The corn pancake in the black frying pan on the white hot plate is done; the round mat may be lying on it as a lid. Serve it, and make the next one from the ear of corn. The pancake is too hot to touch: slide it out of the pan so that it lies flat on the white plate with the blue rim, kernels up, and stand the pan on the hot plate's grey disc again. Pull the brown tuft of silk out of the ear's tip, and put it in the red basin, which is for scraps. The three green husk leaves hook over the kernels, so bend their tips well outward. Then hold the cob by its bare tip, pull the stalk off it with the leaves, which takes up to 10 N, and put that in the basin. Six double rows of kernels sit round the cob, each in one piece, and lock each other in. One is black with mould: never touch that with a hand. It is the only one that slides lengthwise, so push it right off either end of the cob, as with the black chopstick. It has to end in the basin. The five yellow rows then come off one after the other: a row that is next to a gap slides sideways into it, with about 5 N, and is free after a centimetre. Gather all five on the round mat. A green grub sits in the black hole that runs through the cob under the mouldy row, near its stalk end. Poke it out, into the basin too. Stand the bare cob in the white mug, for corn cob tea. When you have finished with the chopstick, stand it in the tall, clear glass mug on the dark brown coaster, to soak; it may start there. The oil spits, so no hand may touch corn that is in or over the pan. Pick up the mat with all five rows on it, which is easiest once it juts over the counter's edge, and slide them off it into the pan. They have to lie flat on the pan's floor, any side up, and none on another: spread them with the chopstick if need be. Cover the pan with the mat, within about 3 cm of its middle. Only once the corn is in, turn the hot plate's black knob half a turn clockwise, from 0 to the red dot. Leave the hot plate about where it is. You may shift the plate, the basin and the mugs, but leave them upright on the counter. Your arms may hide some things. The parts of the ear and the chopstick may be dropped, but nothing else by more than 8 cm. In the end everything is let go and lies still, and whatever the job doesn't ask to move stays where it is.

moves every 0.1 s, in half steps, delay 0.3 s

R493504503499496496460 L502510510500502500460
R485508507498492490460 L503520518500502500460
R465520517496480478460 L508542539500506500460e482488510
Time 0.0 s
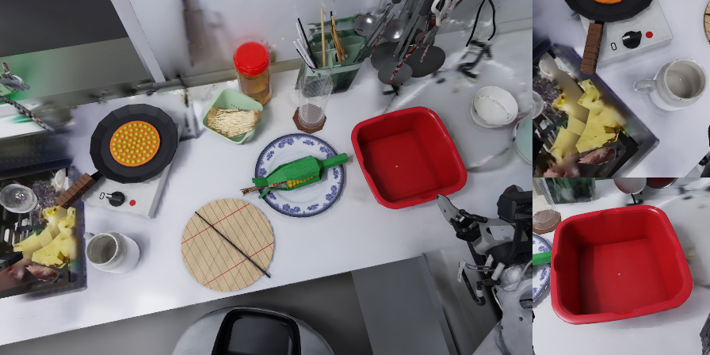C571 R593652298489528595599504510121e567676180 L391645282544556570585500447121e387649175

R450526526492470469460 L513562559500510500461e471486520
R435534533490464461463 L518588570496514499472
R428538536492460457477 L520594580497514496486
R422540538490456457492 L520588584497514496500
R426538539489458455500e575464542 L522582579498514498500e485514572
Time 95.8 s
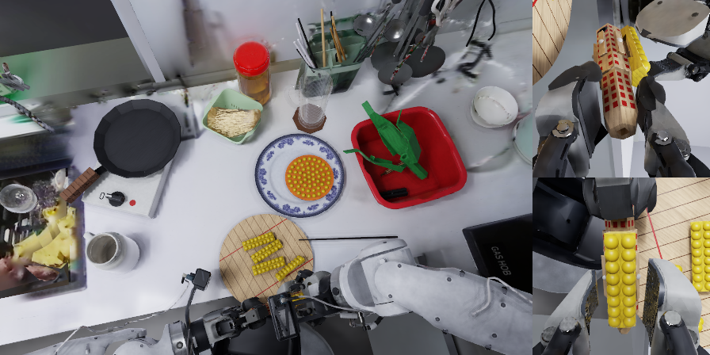C571 R510688249439578485476500597033e611608222 L501692246593514533514401501022e372644216

R500504500502500500467
R500502500500500500480
R500502500500500500482
R499502504500500500482
R498500509500500500482
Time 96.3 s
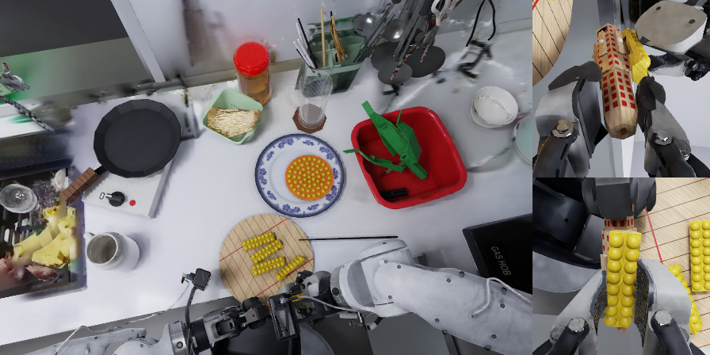C571 R510689249440578486476499597019e611608222 L500692246593514533515401501022e372644216

R496500513
R495500517
R496500519
R496498519 L501498496
R494498520 L501498496
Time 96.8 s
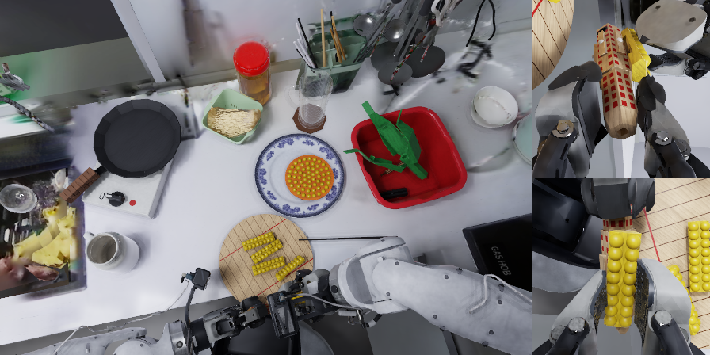C571 R509689250440578485476500597019e611608224 L500692247593514534515401500022e372644216

R492500524
R487510519501494494490 L499498494
R486520511504490487490 L494500491
R482528503507486482490 L493498485
R482532501506486480490 L491498483
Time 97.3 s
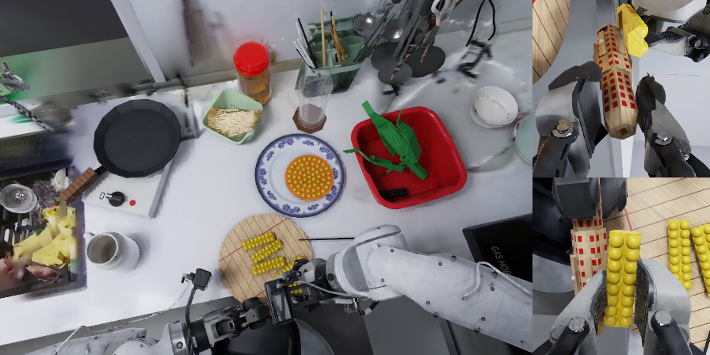C571 R508689256440579485476499597019e608607228 L501691246593513533514401500022e372644216

R481534498506486478490 L491498483
R484534499506486478490 L491500483
R485526499505488485490 L491500487
R490518500504492489490 L492502491
R496510499501496494490 L495502497
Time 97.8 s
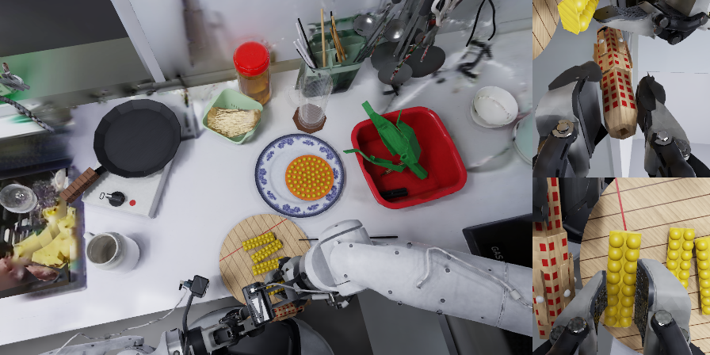C571 R504697256456588484465500594019e599606238 L500690242594513533514401500022e371643215

R498504500 L496504499
L496504501
L496504501
L496504501
L496506501
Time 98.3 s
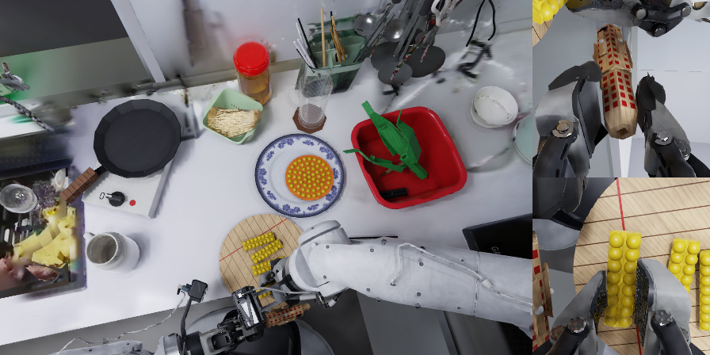C571 R503700256463591484460500592019e593606243 L499689241594513533514401500022e370642215

L498504500
L498504500
L498504502
hold
hold
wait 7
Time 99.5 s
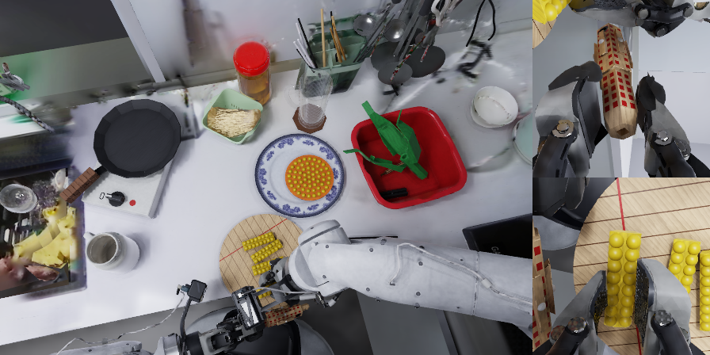C571 R503700256463591483460500592019e593606243 L499690241593514533514401501022e370642215

R500500500500500500514
R500500500500500500511
R500500500500500500509
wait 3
R500486500 L496496499
R500472500 L491494496
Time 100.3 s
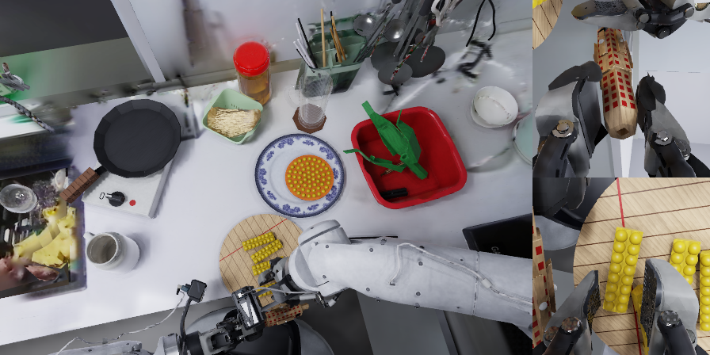C571 R503700256463591483460500592029e593606243 L499690241593514533514401501022e370642215

R503460507502502502500 L485486497505500503490
R511456514502506502500 L482482499509500504490
R528462531500512502500 L472474512529504513490
R541470545500518502500 L463468521547506519490
R549480556500522502500 L460462534558506525490
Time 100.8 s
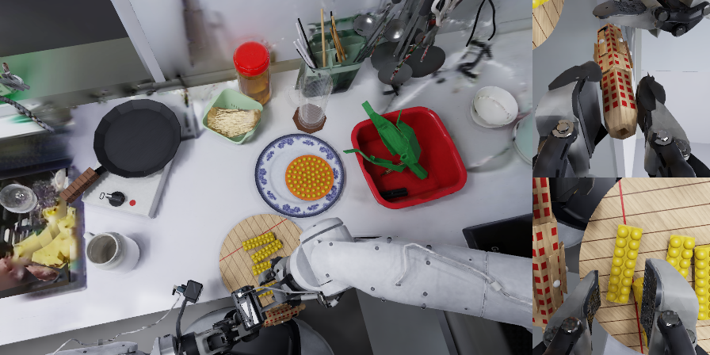C571 R503695256463591483461501592029e595603242 L496689241593515533516401498022e368639215

R551488555500522502500 L463462540565508528490
R548498550500522502500e529514470 L472468546567508530490
R543506545500518502500e524518475 L481476550569508529490
R536512538499516504500 L488478553569508529490
R534514536501516504500 L490482555567508530490
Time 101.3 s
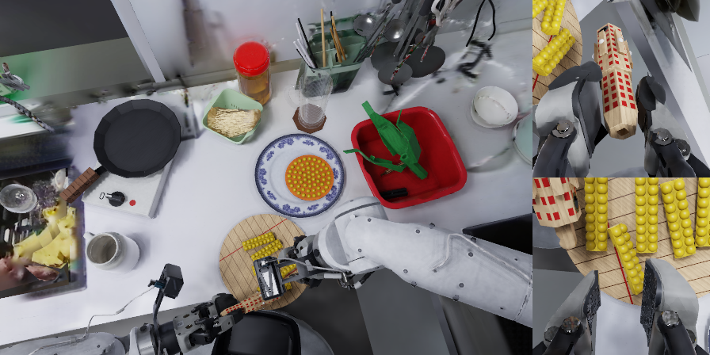C571 R514689267459591489476501597029e601601236 L487682248591519536535419453022e363627218

R535516534500516502500 L490482553567510530490e498492498
R535518534498516502500 L490482553569508529490e498494498
R533518534498514502500 L488486553567506530490
R533518534500514500500 L488488551563508531490
R528514529500512500500 L488488545554506524490
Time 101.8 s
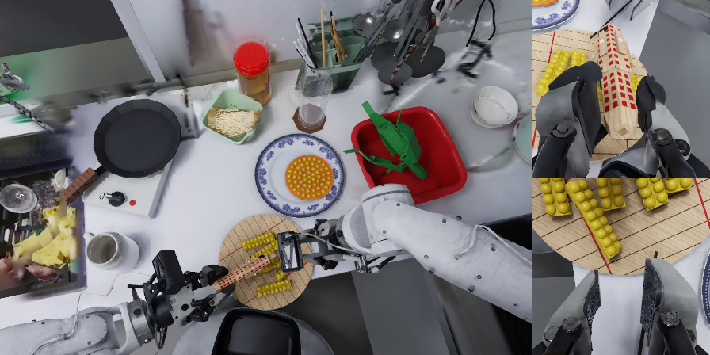C571 R523692276456590494490501599029e605604232 L484678262589520541545474414022e362622221

R525512524500510502500 L491490536545504520490
R517508515500506502500 L494496524529504515490
R512506510500506500500 L495496517518502509490
R505502505 L498500509509500504490
R503500504
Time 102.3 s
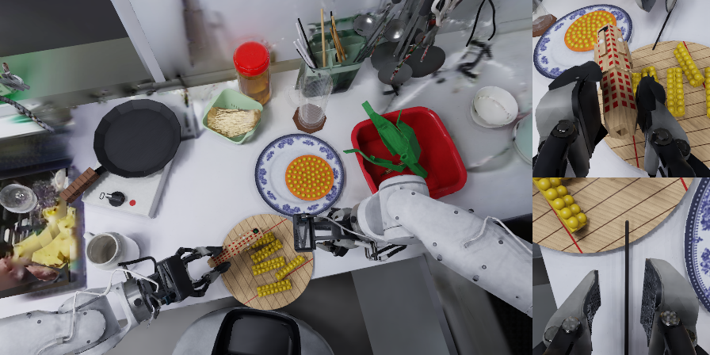C571 R529696283455589498499502600029e606606231 L481675273587518545540527412022e362621222

hold
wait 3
R502510502500500500493
R502520502500500500493
R502538498500500498495
R500550498
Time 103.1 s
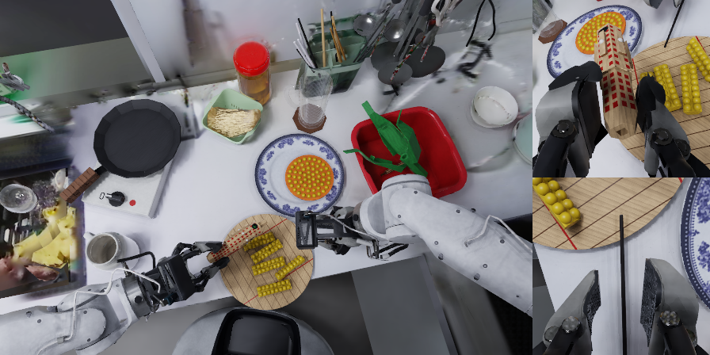C571 R530697284455589499501502600028e606607231 L481674275587518546539533414022e362621223

R499546496498500498500
R500536498
R498522498
R500514498
R498506498
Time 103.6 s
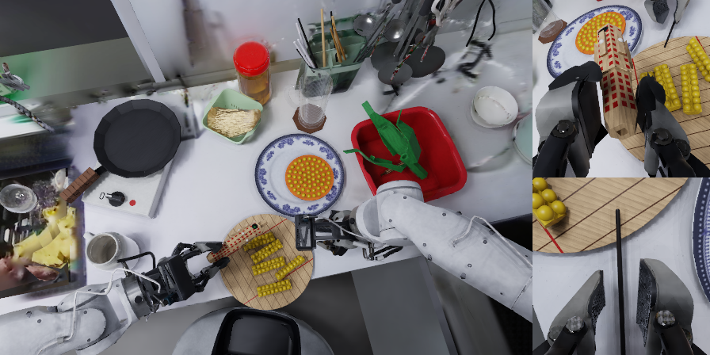C571 R531706284456590499502502600022e605611232 L481674275587518546539533414022e362621223

hold
hold
hold
R498502500502500500478
R498500500502500500478
